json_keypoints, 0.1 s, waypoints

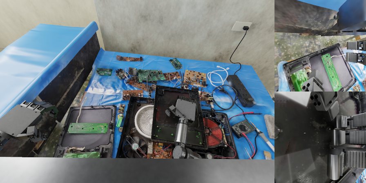R 469 -222 75, 33 18 -93, -65 75 -9, 0, tips -62 -85 119, -59 -90 114, -31 -92 92, -6 -90 64. L 296 415 215, -5 0 -100, 98 19 -5, 78, tips -58 69 138, -74 156 130, -52 182 130, -11 105 32. Base. Camera 59 0 761, 62 1 -78, 1 -100 -1
{"right": {"points": [429.9, -242.7, 186.5, 475.8, -229.0, 76.0, 462.8, -214.0, 74.3], "thumb": [-62.2, -84.6, 119.0], "index": [-58.5, -90.3, 113.8], "middle": [-31.4, -91.8, 92.0], "ring": [-5.6, -90.1, 64.1]}, "left": {"points": [302.1, 415.2, 335.1, 344.4, 423.7, 213.0, 248.5, 405.5, 217.6], "thumb": [-58.4, 69.1, 138.0], "index": [-74.2, 156.1, 129.6], "middle": [-52.3, 182.1, 129.8], "ring": [-11.1, 104.7, 32.1]}, "base": [0.0, 0.0, 0.000]}

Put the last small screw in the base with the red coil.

{"right": {"points": [430.0, -243.8, 190.0, 475.9, -229.1, 79.7, 462.7, -214.1, 78.0], "thumb": [-62.1, -84.4, 119.1], "index": [-58.4, -90.0, 113.4], "middle": [-31.4, -91.3, 91.1], "ring": [-5.6, -90.0, 63.8]}, "left": {"points": [302.1, 416.1, 335.8, 344.7, 423.9, 213.6, 248.3, 406.2, 218.3], "thumb": [-58.1, 69.4, 137.7], "index": [-73.8, 155.3, 129.5], "middle": [-51.9, 181.2, 129.9], "ring": [-11.0, 104.7, 32.3]}, "base": [0.0, -0.1, 0.000]}
